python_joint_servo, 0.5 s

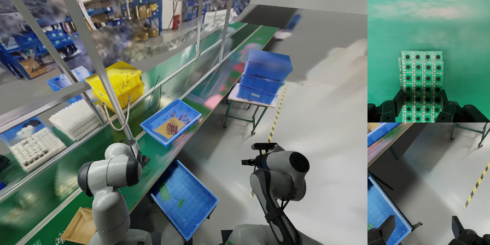R joints -5 -64 -7 -162 -2 125 -9, 347 -361 551, 46 0 -89, 0 -100 0, 88. L joints -3 22 10 -134 -4 155 135, 506 376 184, -2 2 -100, -82 57 3, 59. Camera -50 46 1326, 68 -2 -73, -3 -100 1
right.servo_j([-0.086, -1.112, -0.125, -2.823, -0.038, 2.177, -0.154])
right.gripper.move(0.088)
left.servo_j([-0.051, 0.388, 0.180, -2.342, -0.075, 2.713, 2.354])
left.gripper.move(0.059)

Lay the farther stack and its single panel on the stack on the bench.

left.servo_j([-0.018, 0.422, 0.148, -2.299, -0.124, 2.723, 2.407])
left.gripper.move(0.046)
